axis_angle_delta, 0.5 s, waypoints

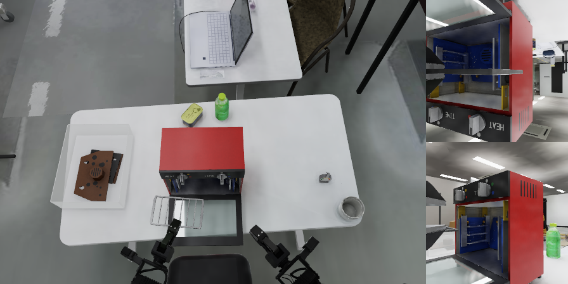R 290 -149 192, 79 61 0, 0 0 -100, 23. L 337 114 154, 90 -43 -2, 1 -1 100, 5. Camera 49 -25 1329, 45 0 -89, -5 -100 -2

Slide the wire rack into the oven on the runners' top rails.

right position: 0.0 0.0 0.0; gripper: 2.4
left position: 2.3 -7.4 0.6; rotation: -0.19 -0.22 0.96 3.0; gripper: 0.0
